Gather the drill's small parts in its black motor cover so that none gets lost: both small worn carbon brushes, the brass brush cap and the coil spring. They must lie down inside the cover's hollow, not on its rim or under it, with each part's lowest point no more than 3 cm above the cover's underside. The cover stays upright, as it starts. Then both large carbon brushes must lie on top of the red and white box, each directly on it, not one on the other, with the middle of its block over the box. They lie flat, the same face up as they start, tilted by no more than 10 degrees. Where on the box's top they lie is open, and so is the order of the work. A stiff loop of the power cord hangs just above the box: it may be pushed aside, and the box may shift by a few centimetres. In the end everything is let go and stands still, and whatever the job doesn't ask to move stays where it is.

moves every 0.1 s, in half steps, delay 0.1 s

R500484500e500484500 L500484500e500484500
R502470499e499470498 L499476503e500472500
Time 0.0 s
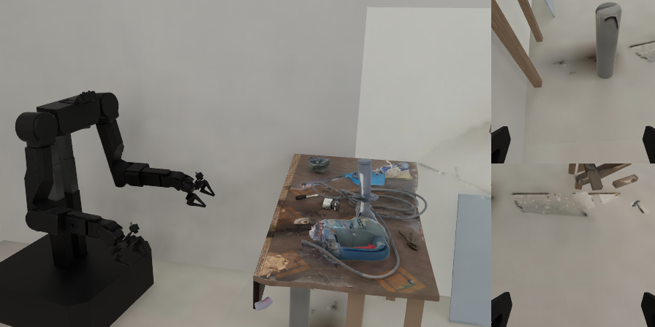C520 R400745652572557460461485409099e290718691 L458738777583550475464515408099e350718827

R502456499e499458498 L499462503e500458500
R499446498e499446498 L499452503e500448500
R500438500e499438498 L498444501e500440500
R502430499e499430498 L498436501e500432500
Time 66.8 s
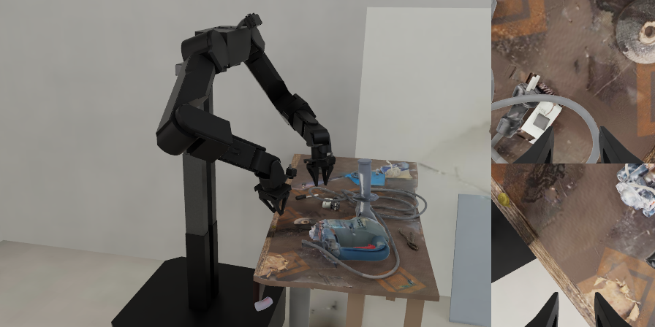C520 R523667595522596517568498427027e461577548 L568672662507596473405499470033e554616753

R439502400503518497500 L499510379499494496500
R451502419503516497500 L499524391499496496500
R455502430503514501500 L494534408499498498500
R473500454504510499500 L504554438503496497500
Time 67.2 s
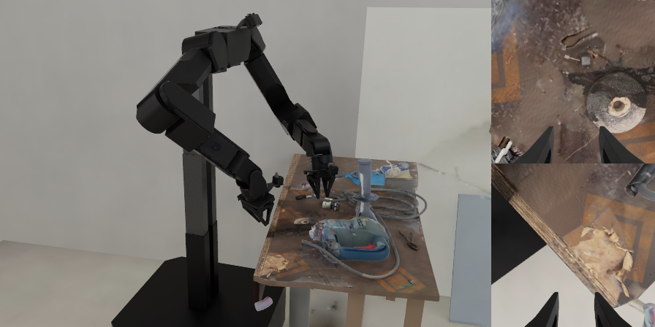C520 R511666578527595518559499419027e453563546 L566675639509595470406498466033e553621732

R478502463502506499500 L507562450501496496500
R481502474502506499500 L511564467
R481502474502506499500 L507564477
R489502485 L509552482
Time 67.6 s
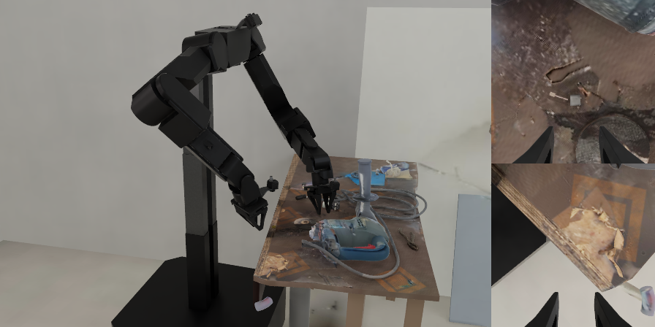C520 R508666571529594519555500417027e451559545 L566685630511594468407498464033e550622721

R493502492 L510542486
R499502504 L511528488
R500502506 L511520488
R500500506 L511508488
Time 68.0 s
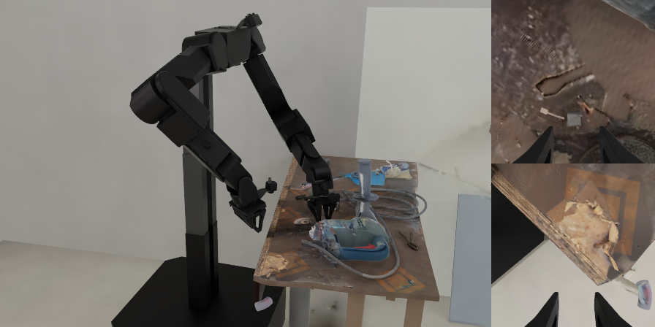C520 R507666569529594518554499416027e450558545 L566693628510595470407498463033e549623716

R500500506 L510500491
R499502504 L510496491
R499502504 L510496491
L510496491
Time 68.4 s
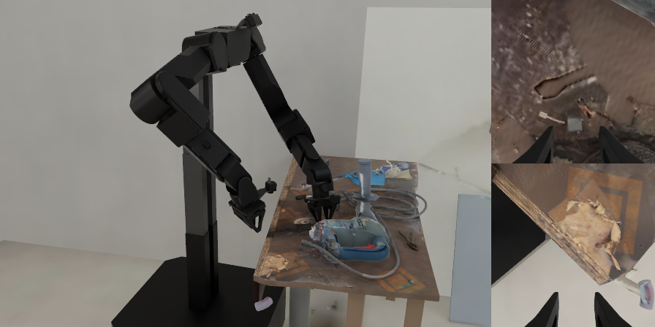C520 R506666569529594519554500416027e450558545 L567694628510595470407498463033e549623715

L510494491
L506496492
L503498495
hold
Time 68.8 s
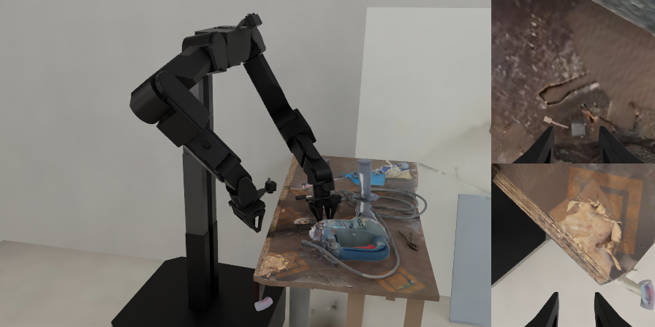C520 R506666569529594519554500416027e450558545 L568694627511595470407499463033e550622714

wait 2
L501506496
L500512494503500501500
L499516496
L501516497
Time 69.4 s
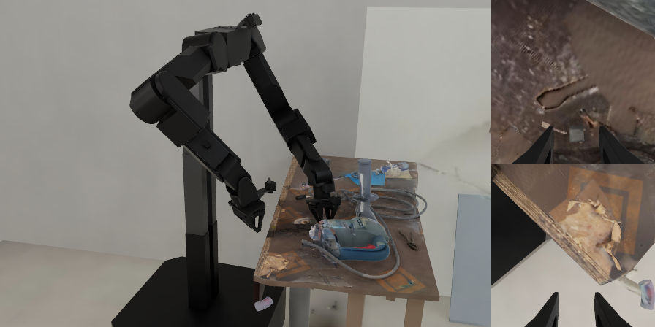C520 R506666569529594519554500416027e450558545 L568695626511595471407500464033e549622713

L501514504500498500495
L499508504500498500495
L497506503501500502492
L497506503501500502492
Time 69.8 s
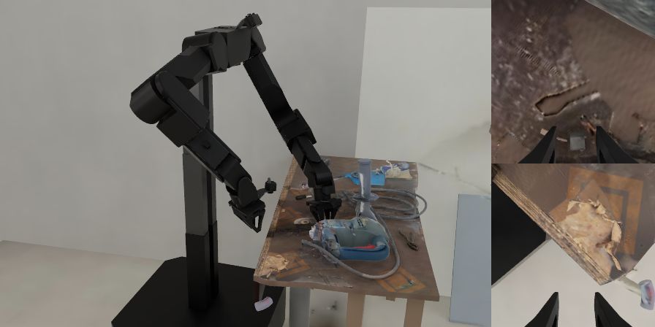C520 R506666569529594519554500416027e450558545 L568696626511595471407500464027e549621711

L499506503501500502492
L497506505501498502492
L497506505500498500492
L497506503501500502493
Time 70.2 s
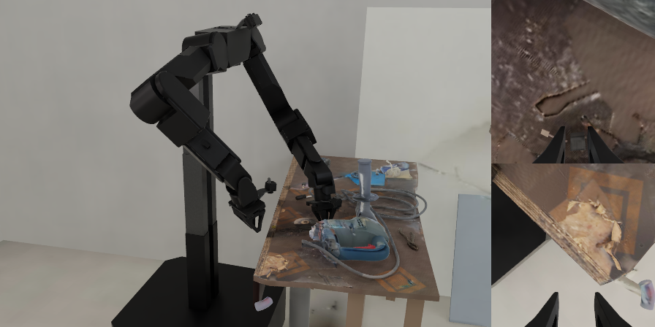C520 R506666569529594519554500416027e450558545 L568696626511595471407500464014e549621711

L497504503501500502495
L499504504500498500495
L499506503500500500495
L496504501500500500495
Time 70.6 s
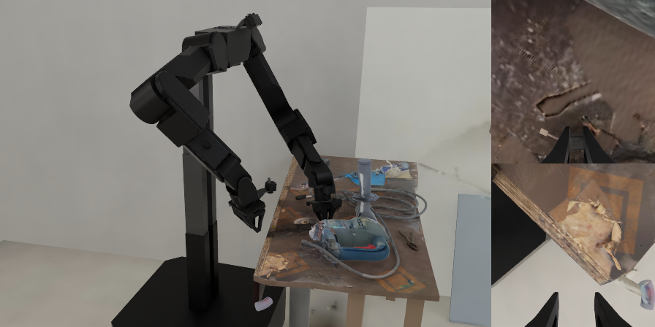C520 R506666569529594519554500416027e450558545 L568696626512595471407500464009e549621712

L496488508500500500506
L493472513
L491440519
L491418526
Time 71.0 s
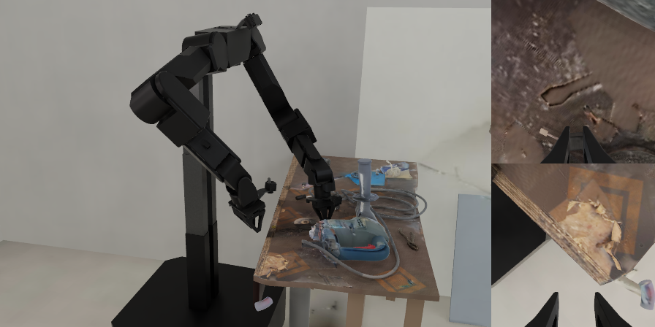C520 R506666569529594519554500416027e450558545 L568693628511596473407501463009e550621714

L495412529496500501500
L500416532
L507430556496500499500
L512444584496498501500
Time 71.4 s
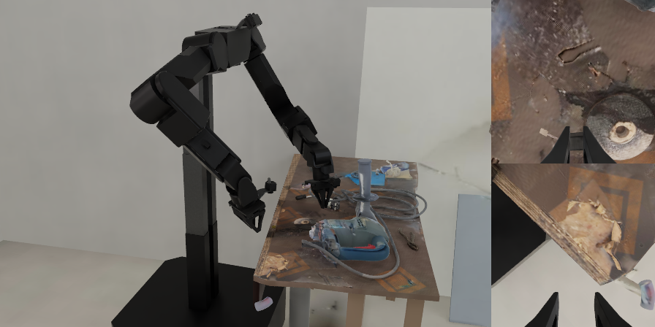C520 R506666569529594519554500416027e450558545 L567679637511596475407501464009e553621727

L514466611499496503500
L511478620501496502500
L508484623501498502500
L509484621501498502500
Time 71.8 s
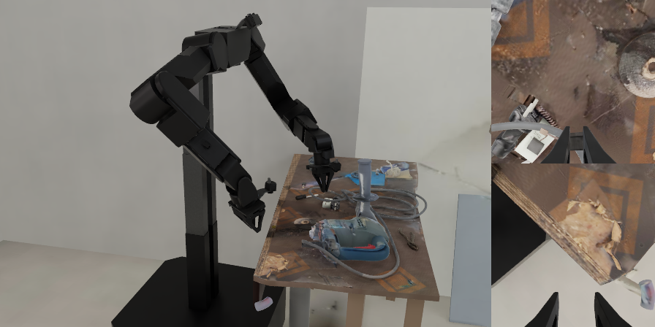C520 R506666569529594519554500416027e450558545 L571674659510597478408501461009e554618747

L512484622503496501500
L513482622501496502500
L513484622501498502500
L517484625504498501500
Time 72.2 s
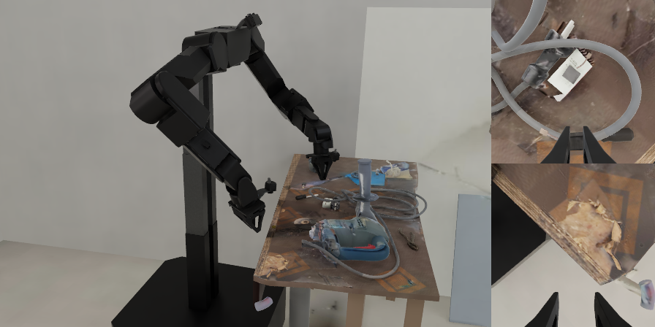C520 R506666569529594519554500416027e450558545 L573673685508598481408500460009e551611769

L514486624503496501500
L513486622502496499500
L513488628504496501500
L515486625504496501500
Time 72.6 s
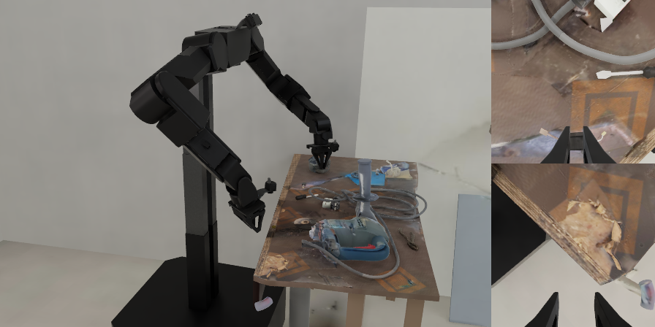C520 R506666569529594519554500416027e450558545 L576671710507598484409499458009e547598788

L519486626506496500500
L515490627507496502500
L518496631507494502500
L520502634507492502500
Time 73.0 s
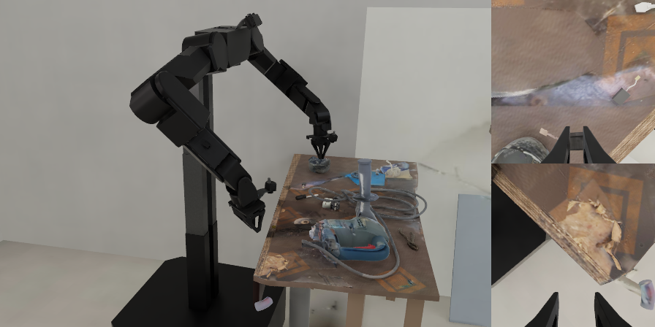C520 R506666569529594519554500416027e450558545 L578669734505599486409499458009e542585800

L519512613508494499500e476462531
L515520594508494499500e481482519
L514530569504496501500
L517532568
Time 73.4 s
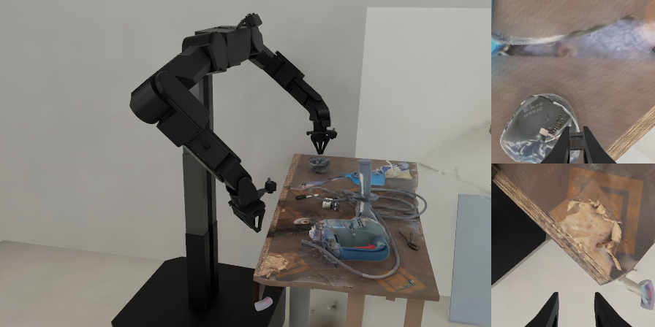C520 R506666569529594519554500416027e450558545 L580672753504599488410498456009e539577806

L522524562506496498500
L519518553506496498500
L516510537
L516508531
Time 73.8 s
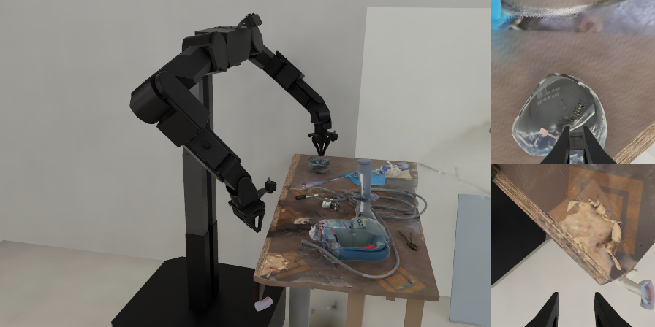C520 R506666569529594519554500416027e450558545 L583676761504599489411499455009e539577806

L512502519
L509498510
L509496501
L509496501
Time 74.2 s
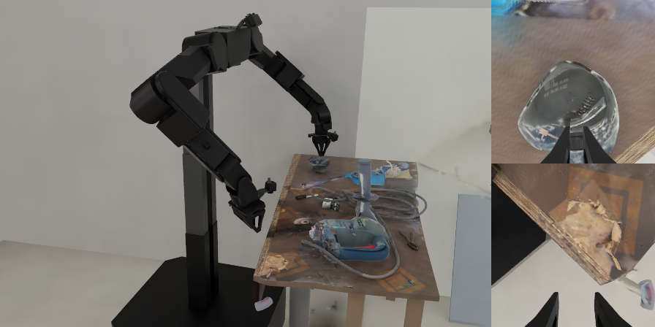C520 R506666569529594519554500416027e450558545 L584678765504599490411499454009e539577806

L509496501
L509496501
L509496501
L506496500
L504498501
hold
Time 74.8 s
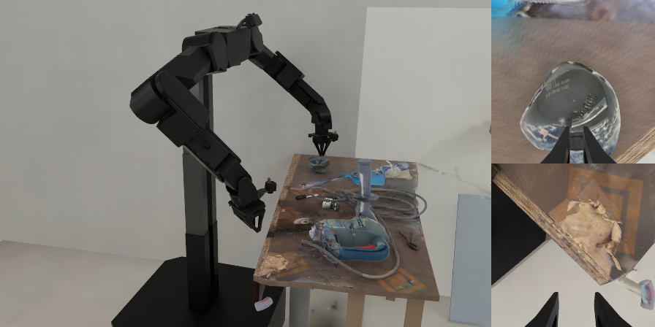C520 R506666569529594519554500416027e450558545 L584677765505599490411500454009e539577806

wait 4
L503512497
L505524494
L504538492
L496550487
L493546490
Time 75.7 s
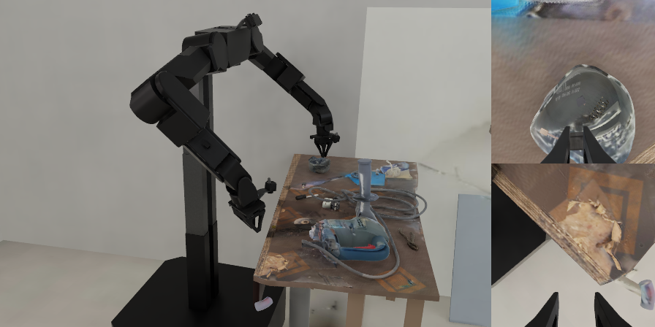C520 R506666569529594519554500416027e450558545 L587679766507599491411502454009e539579805

L492540496
L494530495
L494528494
L493520492499500503514
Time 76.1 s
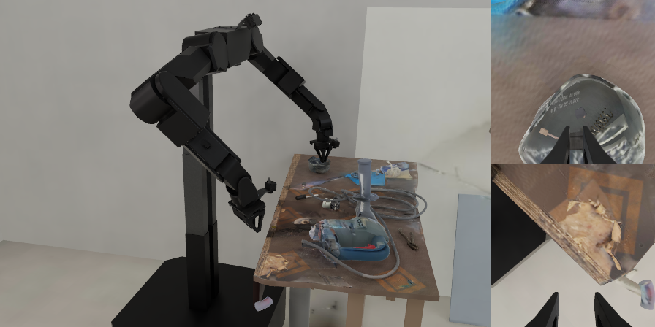C520 R506666569529594519554500416027e450558545 L587686765506599491411501454009e540583803

L493514492499500503512
L493512492499500503507
L493510492
L493510492
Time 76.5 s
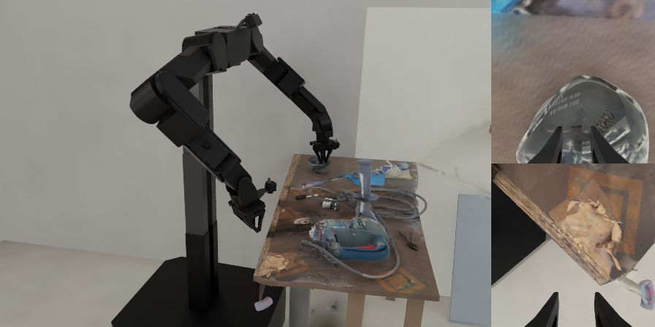C520 R506666569529594519554500416027e450558545 L587687766506599491411501454020e540584802

L493510490
L495494491
L496474495
L500448494
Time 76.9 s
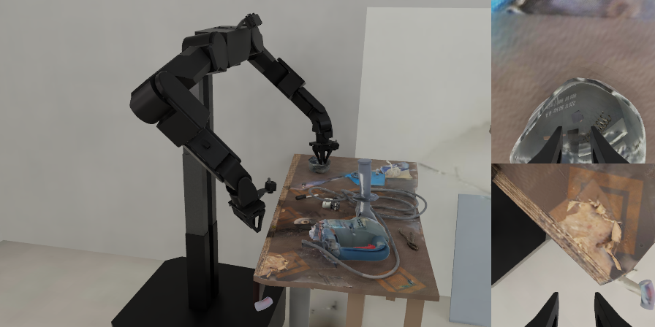C520 R506666569529594519554500416027e450558545 L586687765505600491411501454020e540584802

L501430496
L497440484
L492454467
L474480437494508500500
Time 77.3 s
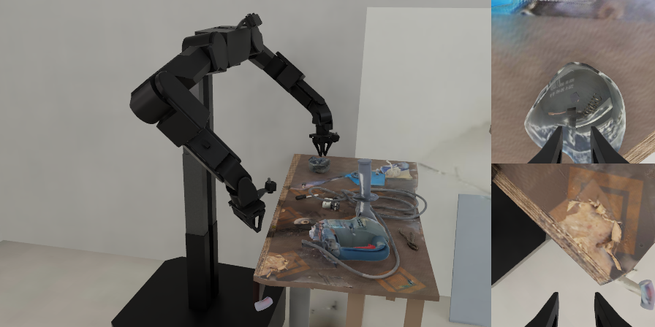C520 R506666569529594519554500416027e450558545 L585677764505600493411501453020e539578805

L463492422496512499500
L448504401496516501500
L432512377493520504500
L424514367493520504505
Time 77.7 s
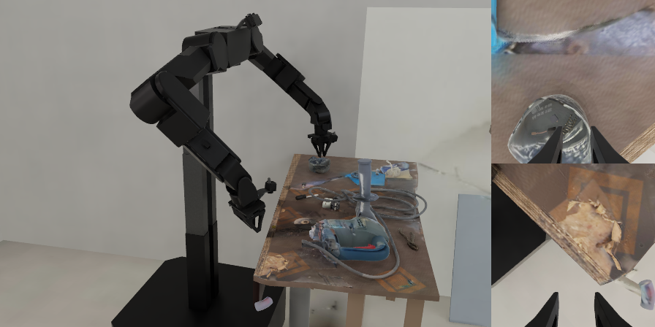C520 R506666569529594519554500416027e450558545 L581675750507599492409503459020e540581804

L423514376495520504505e494574466
L423512376494520506505e492578461
L427510374493518504500
L442504376494518500500
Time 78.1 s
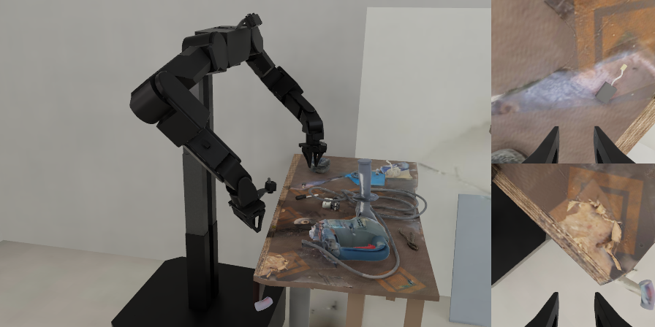C520 R506666569529594519554500416027e450558545 L569678727504600491404501471026e540595796

L434504378494518502500
L436504378494518502500
L442500376492518502500
L447500380494518500506
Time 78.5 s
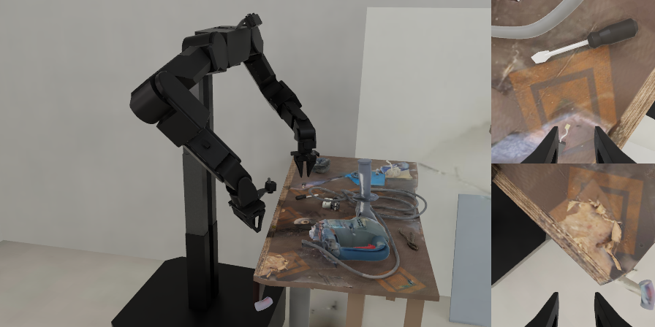C520 R506666569529594519554500416027e450558545 L557680704502599490402500482026e541609783

L446502383496518499506
L444506383496516501505
L445510385496516501500
L448512390498516501500
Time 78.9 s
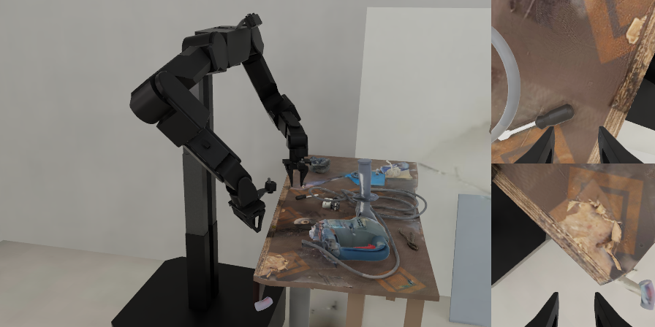C520 R506666569529594519554500416027e450558545 L546680680501599487400500494032e542620765

L450512394501514502500
L451512392501514502500
L451514392500516500500
L450514394500516500506
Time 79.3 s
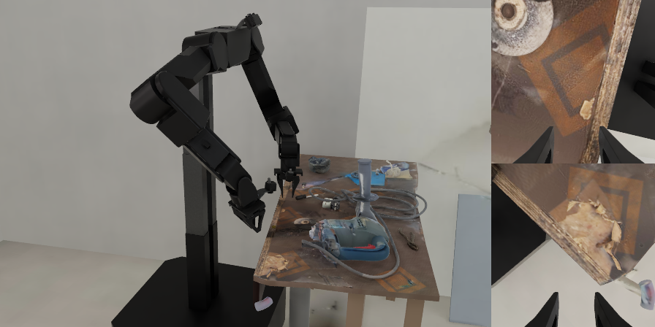C520 R506666569529594519554500416027e450558545 L536682658499599485400499505033e541627744

L451516398502514499506e502506388
L460516412502512499500e502500401
L468516426502510499500
L477532453
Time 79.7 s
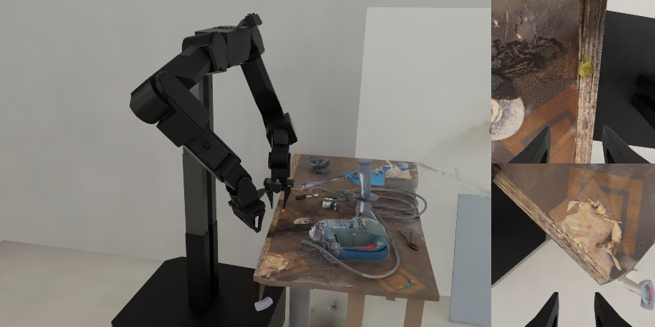C520 R506666569529594519554500416027e450558545 L527683638498599485401500515038e541629724

L483544468
L492546488
L495544497
L494536502e504498486
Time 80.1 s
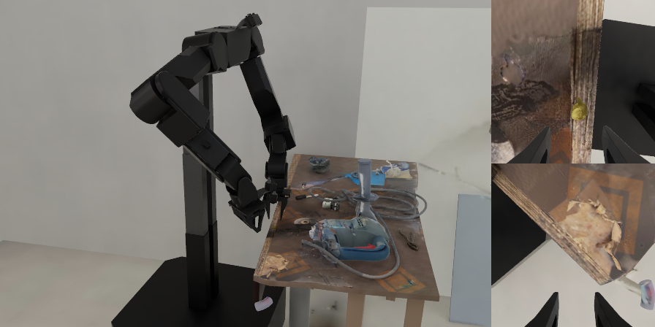C520 R506666569529594519554500416027e450558545 L524690631498599485401500516038e539629715

L492530502e505496488
L498514501
L501504497
hold
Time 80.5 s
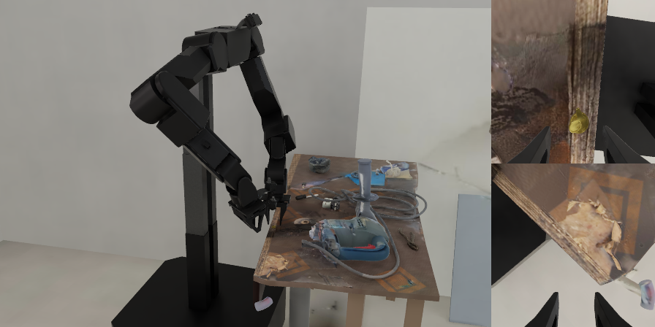C520 R506666569529594519554500416027e450558545 L524694631498599486401501517038e539628713

L495500497
L496500499
L496500499
L496500499
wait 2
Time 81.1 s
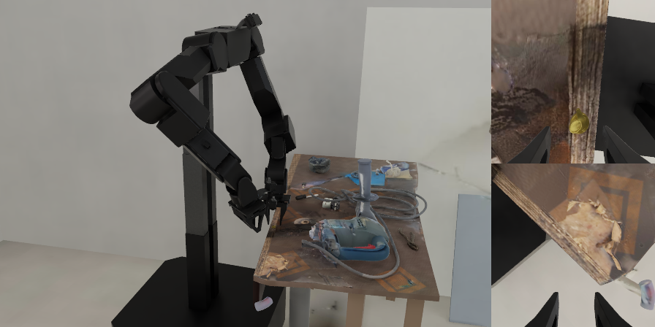C520 R506666569529594519554500416027e450558545 L524694631498599486401500516038e539628713

L495506497
L492512496498498501500
L493512498
L497512505
L495510506
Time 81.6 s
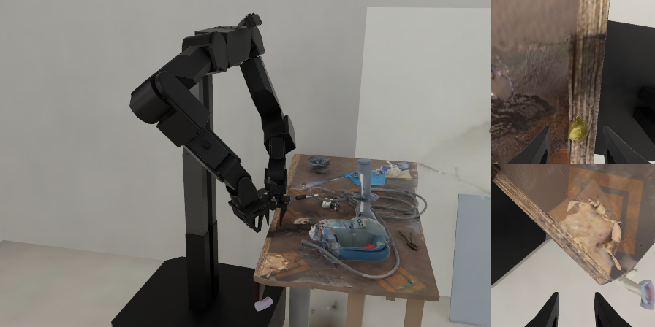C520 R506666569529594519554500416027e450558545 L524694629498599485401500516038e539628712

L495508506
L495508506
L495508506
L495508506
L495506504
L495506504
L497504503
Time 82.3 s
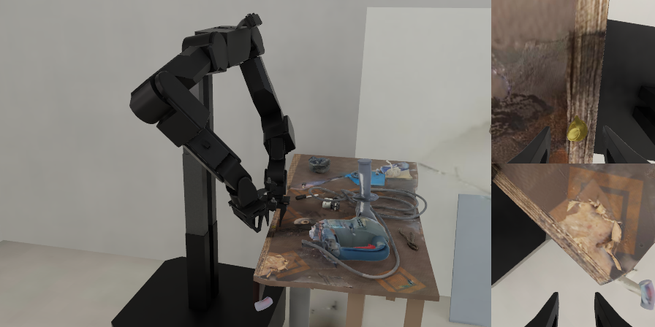C520 R506666569529594519554500416027e450558545 L523695630498599485401500515038e539628712

hold
hold
hold
L503506501
L503510501
